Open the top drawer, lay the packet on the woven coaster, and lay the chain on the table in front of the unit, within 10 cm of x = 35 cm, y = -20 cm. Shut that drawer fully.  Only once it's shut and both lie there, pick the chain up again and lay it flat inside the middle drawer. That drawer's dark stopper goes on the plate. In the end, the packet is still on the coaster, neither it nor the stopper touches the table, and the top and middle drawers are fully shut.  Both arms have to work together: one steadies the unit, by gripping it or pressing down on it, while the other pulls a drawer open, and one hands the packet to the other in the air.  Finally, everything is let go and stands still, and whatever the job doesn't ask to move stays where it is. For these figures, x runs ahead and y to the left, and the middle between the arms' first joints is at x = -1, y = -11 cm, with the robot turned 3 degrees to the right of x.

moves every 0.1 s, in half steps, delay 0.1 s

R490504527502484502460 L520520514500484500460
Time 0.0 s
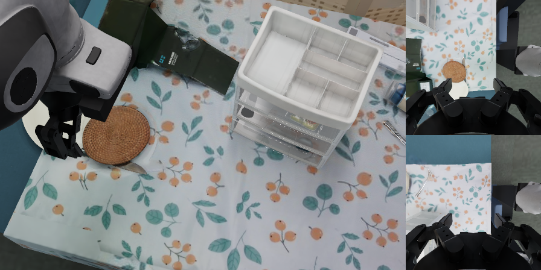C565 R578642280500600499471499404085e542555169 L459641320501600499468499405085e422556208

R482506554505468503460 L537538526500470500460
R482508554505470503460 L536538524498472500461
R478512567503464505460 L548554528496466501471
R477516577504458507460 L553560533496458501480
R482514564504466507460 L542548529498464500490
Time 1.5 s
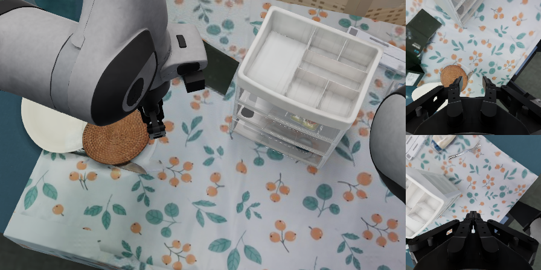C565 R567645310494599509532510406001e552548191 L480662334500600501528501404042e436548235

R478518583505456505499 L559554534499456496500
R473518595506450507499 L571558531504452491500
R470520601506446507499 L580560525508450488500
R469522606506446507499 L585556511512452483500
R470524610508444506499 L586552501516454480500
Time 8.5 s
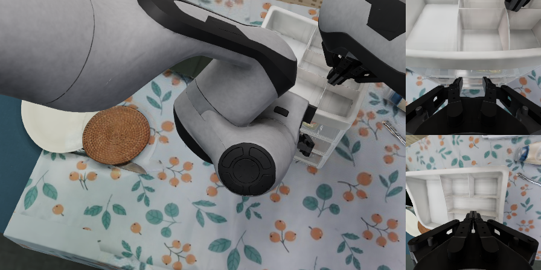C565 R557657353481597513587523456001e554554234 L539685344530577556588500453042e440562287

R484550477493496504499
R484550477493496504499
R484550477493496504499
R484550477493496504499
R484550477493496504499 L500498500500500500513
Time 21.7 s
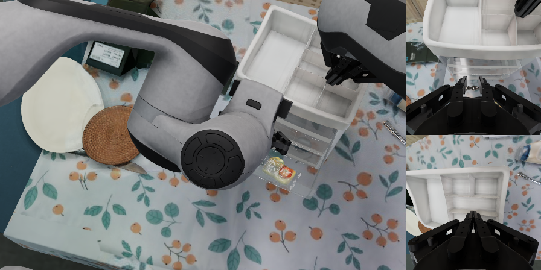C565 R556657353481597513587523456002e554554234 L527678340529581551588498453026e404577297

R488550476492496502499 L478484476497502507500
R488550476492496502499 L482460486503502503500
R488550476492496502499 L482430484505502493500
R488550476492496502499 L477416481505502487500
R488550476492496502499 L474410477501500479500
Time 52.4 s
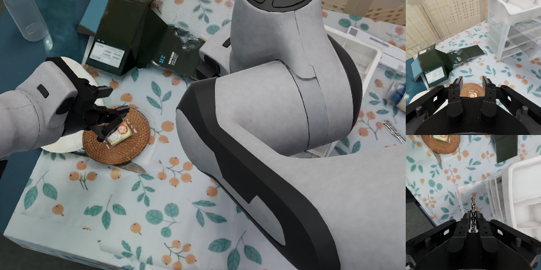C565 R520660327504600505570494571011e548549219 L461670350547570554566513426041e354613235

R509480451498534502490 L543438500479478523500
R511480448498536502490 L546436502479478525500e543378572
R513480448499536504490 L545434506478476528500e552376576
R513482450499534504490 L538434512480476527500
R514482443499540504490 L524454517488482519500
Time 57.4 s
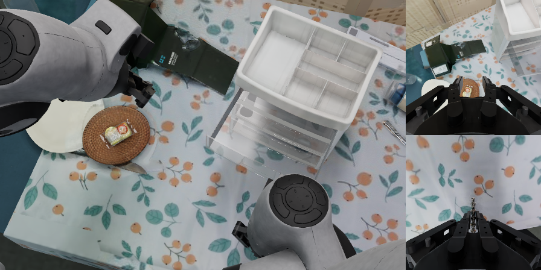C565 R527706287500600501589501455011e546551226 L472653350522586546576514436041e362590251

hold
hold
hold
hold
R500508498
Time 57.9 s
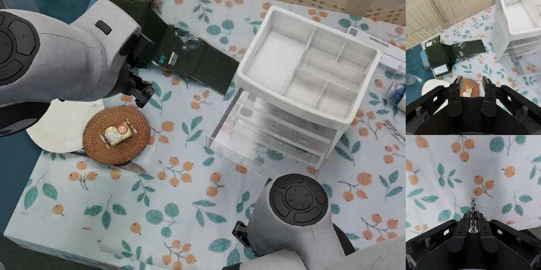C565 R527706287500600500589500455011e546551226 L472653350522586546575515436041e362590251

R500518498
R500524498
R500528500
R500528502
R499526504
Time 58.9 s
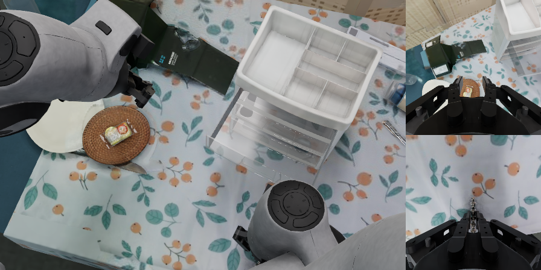C565 R528712286500600499589500455011e546554233 L472653350522586546575515436041e362590251

R495502505502500502516
R495502503502500502515
R495502503502500502513
R496502501
hold
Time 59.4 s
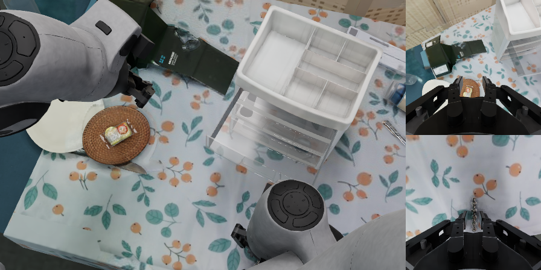C565 R528713287500600500589500455026e546554234 L472653350522586546575515436041e362590251

hold
hold
hold
hold
hold
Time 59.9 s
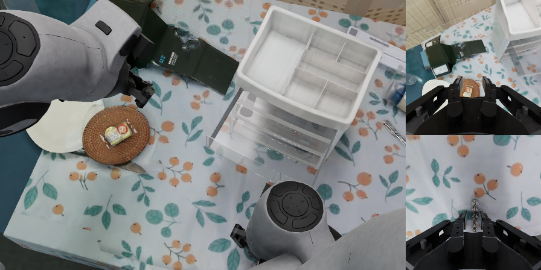C565 R527713287499600500589501455026e546555235 L472653350522586546575515436041e362590251

hold
hold
hold
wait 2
R500470498
R500440498
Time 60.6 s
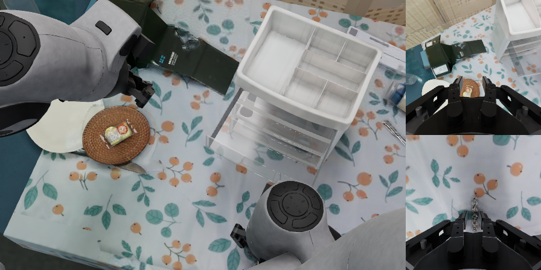C565 R527713287499600500589501454026e546554233 L472653350522586546576515436041e362590251

R502420498
R505398497500496498474
R511386493500496498474
R514380491499496496478
R515404486501496496487
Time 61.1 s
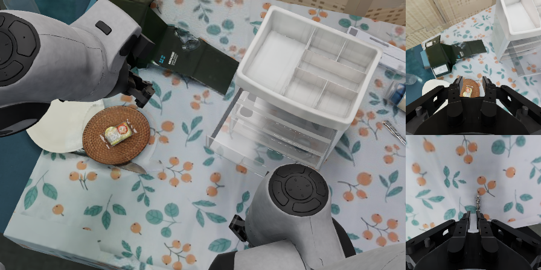C565 R526701289498600500588501453008e546550221 L472653350522586546576515436041e362590251

R513406485
R511406483
R510400481
R507416484
R508410488
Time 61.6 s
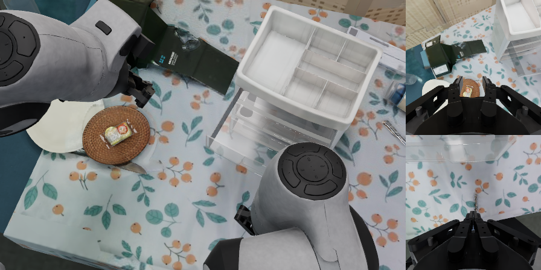C565 R527685288499600500588501453002e548548201 L472653350522586546576515436041e362590251

R506406488
R506398490
R506414492
R508412492
R510408491
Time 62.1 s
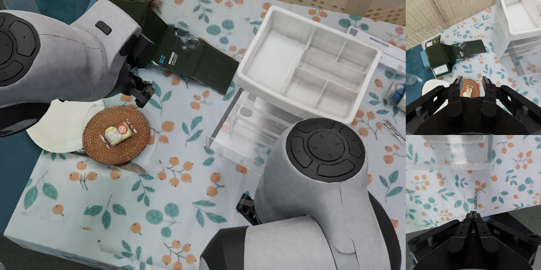C565 R526670288500600501589501454002e549549187 L472653350522586546576515436041e362590251

R511400493
R509418494
R518428516498496502499 L528506489
R529440536499496504499 L555510479
R537444553499496504499 L578514472
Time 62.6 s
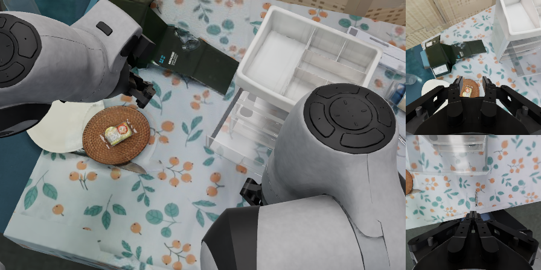C565 R527656290498600502589502454002e551551180 L473653349522586546576515436041e363589252

R545460570499498504499 L585516468
R549478581499498504499 L583518467498498502500
R551492589497498505499 L576518466498494502500
R543502572 L552514478499494504500
R540504577498496502499 L547512473497492505500
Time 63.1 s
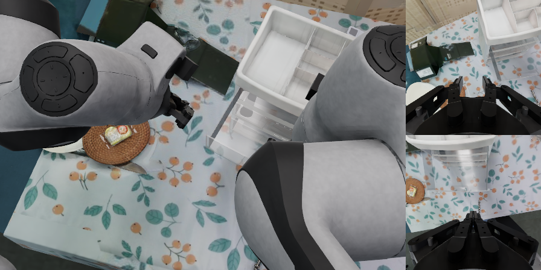C565 R533649302493600505588509454002e552549186 L489656342524586544576511436041e367586262

R540504583501496504499 L543512465495488503500
R544500593501496506499 L549512454492486502500
R538498575 L538512460492488502500
R539498579501496504499 L538514452490488502500
R540500583501496506499 L537516446488484503500
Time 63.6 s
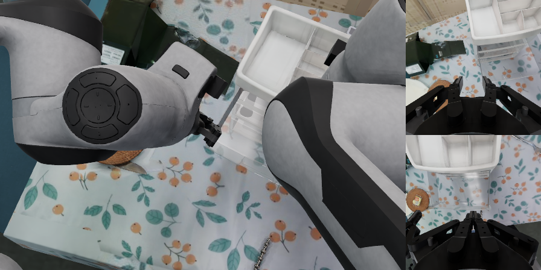C565 R539650316489599506588512454002e552548200 L498658334524587543580508440041e373581268

R542498593502496508499 L541516437486482503500
R536498576 L532514450489486505500
R539500579501498506499 L533516449489486505500
R538500584501498506499 L535520449488484503500
R542498593503496505499 L538524442486482503500
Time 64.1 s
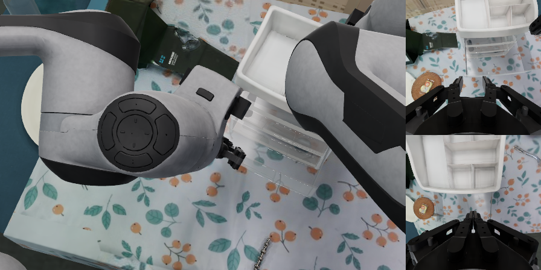C565 R544650329485599508587517454002e552548212 L506660324523589539584502446041e379577273

R536498576503496503499 L530520454489486505500
R539500579501496506499 L527534467493490506500
R540502583501496506499 L524548480495492505500
R543502589501496506499 L524558488497494505500
R541512581 L529570493
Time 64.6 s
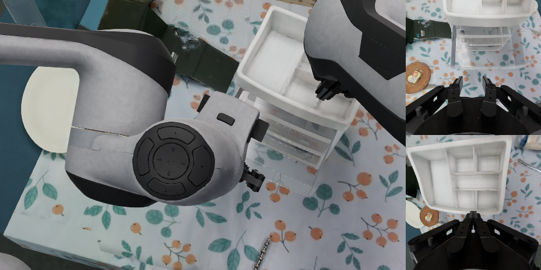C565 R550651343481598510587521455002e553551224 L511665316521592535587499451041e386573277

R536520568 L531572499
R531524554 L531566503
R521514536 L525542511
R515508521 L518520516
R510504510 L513504520
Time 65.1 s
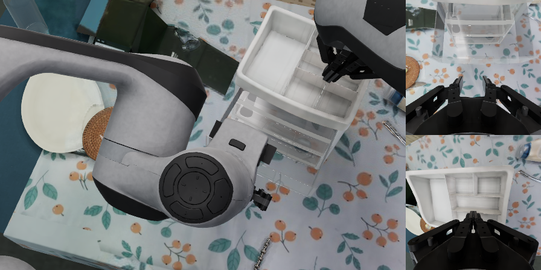C565 R554656353481598511586522455002e554554234 L515677312519592533588499452041e397568282

R509504502 L508498519
R508506500 L506500515
R507510496 L502502508
R505514493
R504518491
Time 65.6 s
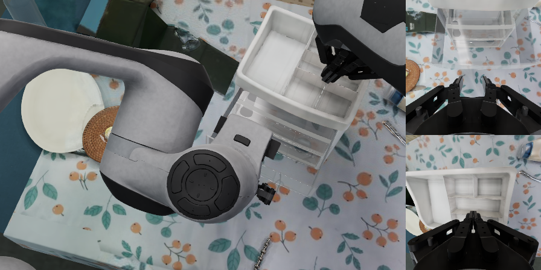C565 R554657354480598510587522455002e554555236 L516677315519592535588500453041e401566281

R504518489 L501500496
R501524487 L501500496
R500528484
R497532480
R497536478
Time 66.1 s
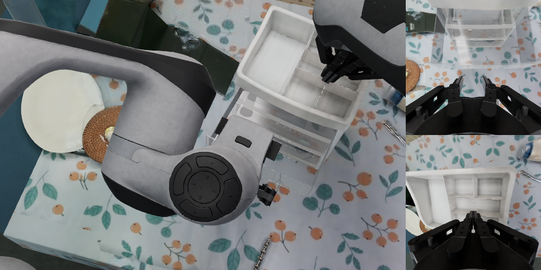C565 R554657354480597511586523455002e554555236 L516678315519592536588501452041e402565281

R497536478
R497536478
R497536478
R497536478
R497536478
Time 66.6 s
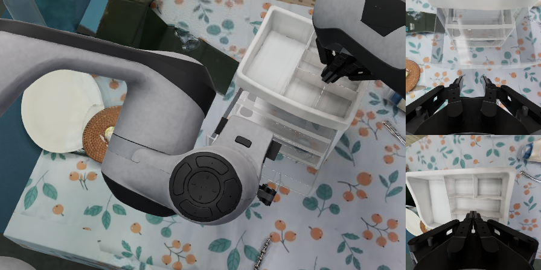C565 R554657354480597512586523455002e554555235 L516678315519592535588500452041e402565281

R497536478
R497536478
R497536478
R497536478
R497536478
R497536478
R497536478
R497540476 L508500519
R494546473 L519500537
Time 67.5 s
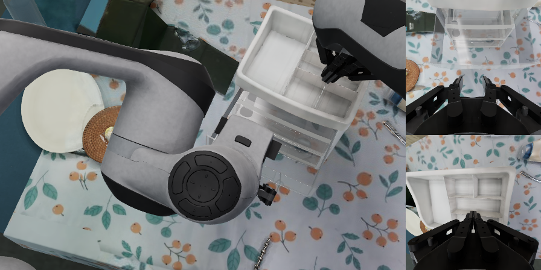C565 R554657354480597512586523455002e554555235 L517677315519592535588500453041e402565281

R494546473 L530500559507502496500
R494544473496496501499 L540498575517504492500
R494546473494496501499 L544498584526504490500
R494546473494496501499 L543498589532504487500
R494546473494496501499 L543498589534502488500
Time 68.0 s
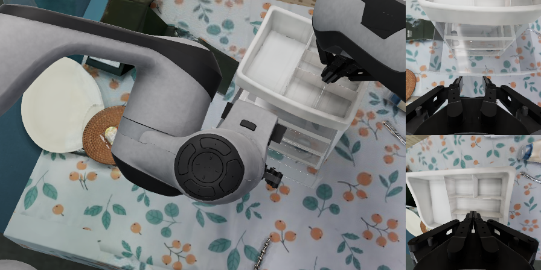C565 R554657354480597513586524455002e554554235 L521678324523589539588498452041e406566286

R494546473494494501499 L542496585534502488500e568484509
R494546473494494501499 L534494566526502490500
R494546473492496502499 L530492557521502493500
R494546473492496500499 L526490551515502494500
R494546473492496500499 L522490542511502495500
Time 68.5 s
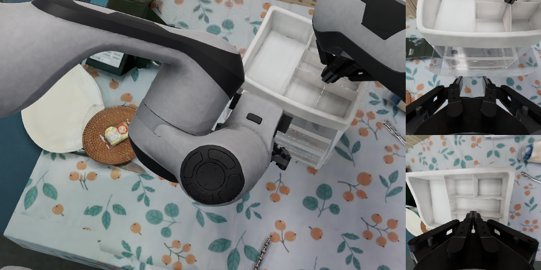C565 R554657354480597514586524455002e554554234 L527679335529581551588499452041e413567290

R494546473492496500499 L520490541509502496500
R494546473492496500499 L519490537509502496500
R494546473492496500499 L519490537509502496500
R494546473492496500499 L518490533509502496500e505510513
R494546473492496500499 L517490529507502496500e501512514
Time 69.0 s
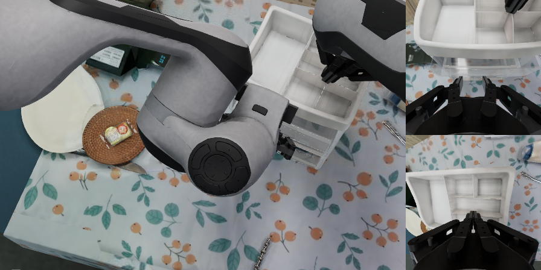C565 R554657354480597514586524455002e554554234 L529679340529579553588500452041e416568292

R494546473492496500499 L516490527505502497500
R494546473492496500499 L517490529505502497500
R494546473492496500499 L517490529505502497500
R494546473492496500499 L514490525506502499500
R494546473492496500499 L511492520506502499500
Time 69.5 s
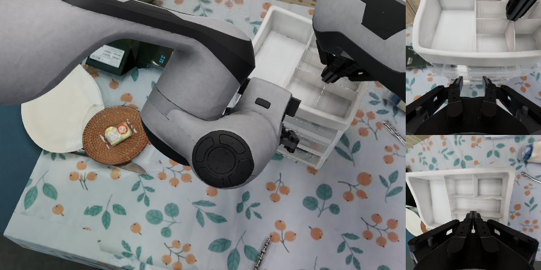C565 R554657354480597514586524455002e554554234 L531679343530579554588499452041e416569293

R494546473492496500499 L508492517506504501500
R494546473492496500499 L507492513506504501500
R494546473492496500499 L507494513506504501500
R494546473492496500499 L507494513506504501500
R494546473492496500499 L505494511
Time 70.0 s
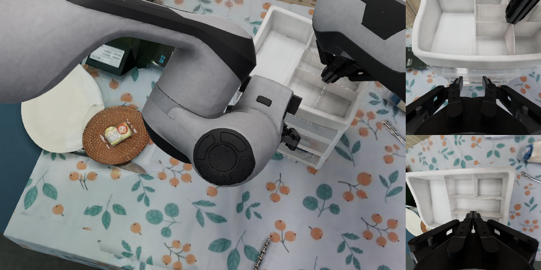C565 R554657354480597514586524455002e554554234 L532678344530578555588499452041e416569294

R494546473492496500499 L504496509
R494546473492496500499 L501498506
R494546473492496500499
R494546473492496500499
R494546473492496500499
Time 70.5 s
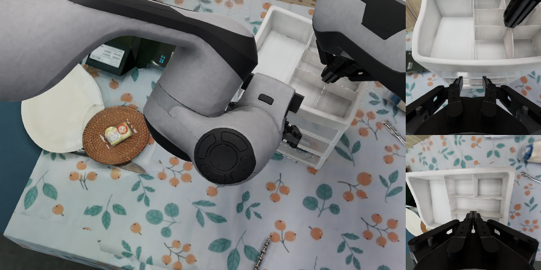C565 R554657354480597514586524455002e554554234 L532678345531577556587500451041e416570294

R494546473492496500499
R494546473492496500499 L500500502
R494546473492496500499 L501500504
R494546473492496500499 L501500504
R494546473492496500499 L501500504
R494546473492496500499 L501500504
R494546473492496500499 L501500504
R494546473492496500499 L501500504
R494546473492496500499 L501500504
R494546473492496500499 L501500504
R494546473492496500499 L501500504
R494546473492496500499 L494522485
R494546473492496500499 L488544466
R494546473492496500499 L487548462
R494546473492496500499 L496564454496496499500
R494546473492496500499 L506568455495494497500e503548547
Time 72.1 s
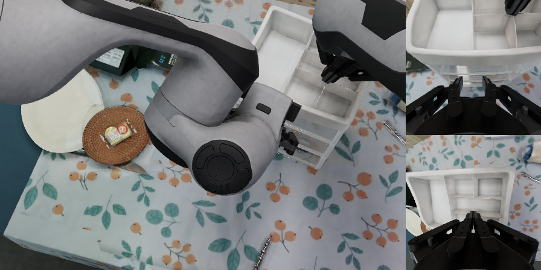C565 R554657354480597514586524455002e554554234 L532682344531577556587502450041e417572297

R494546473492496500499 L511568460497494497500e500560555
R494546473492496500499 L510550465495496497500
R494546473492496500499 L511544475495496495500
R494546473492496500499 L508536488495496495500e484556539
R494546473492496500499 L507532496497496495500e482556537
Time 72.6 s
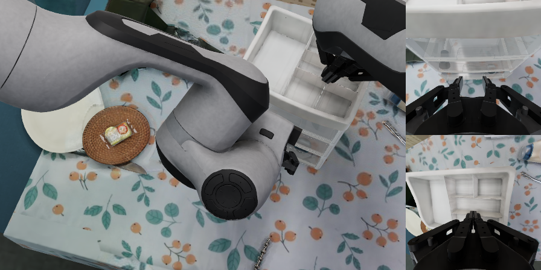C565 R554657354480597514586524455002e554554234 L533692339529577557587503451041e418579304

R494546473492496500499 L510528500497498495500
R494546473492496500499 L512526497495498495500
R494546473492496500499 L512522497
R494546473492496500499 L512518497e485548526
R494546473492496500499 L512516499e485550524
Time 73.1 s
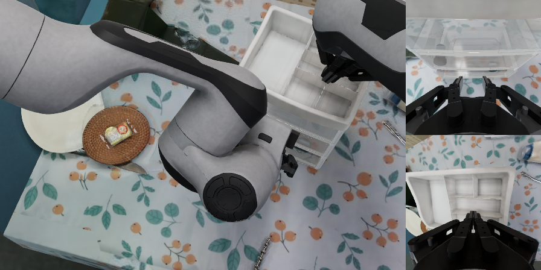C565 R554657354480597514586524455002e554554234 L534698340529577556588501452041e417587309

R494546473492496500499 L512514497
R494546473492496500499 L509510496
R494546473492496500499 L507506496
R494546473492496500499 L505500497
R494546473492496500499 L503496497
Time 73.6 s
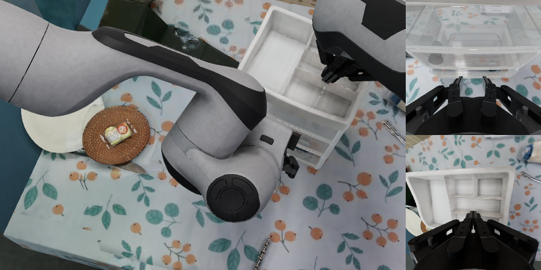C565 R554657354480597514586524455002e554554234 L535701341530577556588500453041e415593312

R494546473492496500499 L503494495
R494546473492496500499 L503494495
R494546473492496500499 L503494495
R494546473492496500499 L501494496
R494546473492496500499 L501494496
R494546473492496500499 L501496496
R494546473492496500499 L499496496
R494546473492496500499
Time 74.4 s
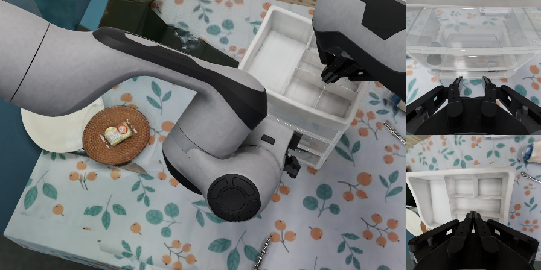C565 R554657354480597514586524455002e554554234 L536700340530577556588500452041e415593313

R494546473492496500499 L497500497
R494546473492496500499 L495500497
R494546473492496500499 L496500499
R494546473492496500499 L496500499
R494546473492496500499
R494546473492496500499
R494546473492496500499
R494546473492496500499
R494546473492496500499
R494546473492496500499
R494546473492496500499
R494546473492496500499
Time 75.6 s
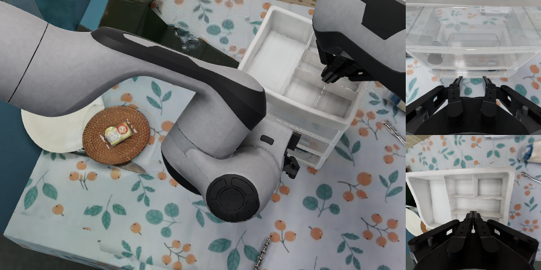C565 R554657354480597514586524455002e554554234 L535700340530577556588500452041e415593312

R494546473492496500499
R493548471492496500499 L506500507
R493550469492496500499 L507500513
R491552469492496500499 L510502518
R491552469492496500499 L514502524e496526511
R491552469492496500499 L516502525e497532515
R491552469492496500499 L518504525
R491552469492496500499 L518506523
R491552469492496500499 L516508517
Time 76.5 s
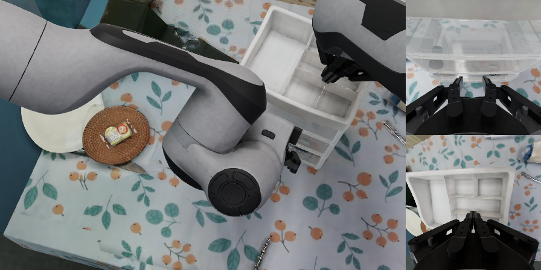C565 R554657354480597514586524455002e554554234 L536699343530577556588500453041e415594313

R491552469492496500499 L515508511
R491552469492496500499 L512510508
R491552469492496500499 L512510506
R491552469492496500499 L512508506
R491552469492496500499 L510508508
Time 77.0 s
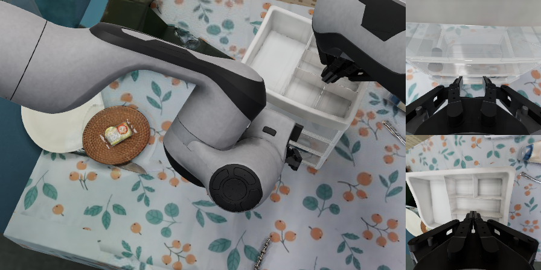C565 R554657354480597514586524455002e554554234 L537699344530577556588500453041e414595313

R491552469492496500499 L510508506
R491552469490496500499 L507508505
R491552469490496500499 L505506505
R491552469490496500499 L503506503
R491552469490496500499 L503504503
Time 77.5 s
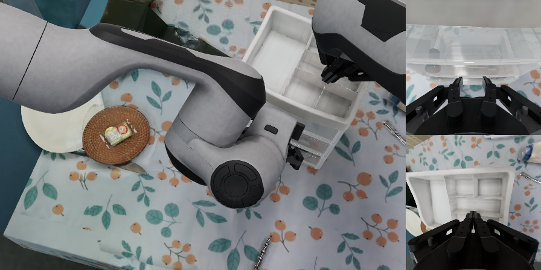C565 R554657354480597514586524455002e554554234 L538700344531577555588499452041e414597314

R491552469490496500499 L503504503
R491552469490496500499 L503504503500498502513
R491552469490496500499 L503504503500498502513
R491552469490496500499 L503504503500498502510
R493552469490496500499
